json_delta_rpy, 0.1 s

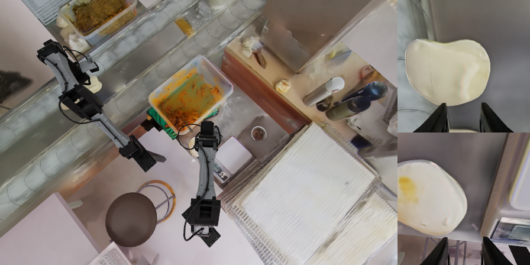R 268 11 82, -2 -2 -100, 17 -99 1, 28. L 59 695 120, 0 1 -100, -6 -100 -1, 29. Camera 183 -34 1027, 13 14 -98, 74 -68 0

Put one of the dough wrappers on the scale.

{"right": {"position": {"x": -0.6, "y": 0.0, "z": -12.3}, "rotation": {"roll": -0.1, "pitch": -0.1, "yaw": 0.9}}, "left": {"position": {"x": -3.4, "y": -7.9, "z": -14.0}, "rotation": {"roll": -0.8, "pitch": 0.2, "yaw": -2.2}, "grip": 0.28}}
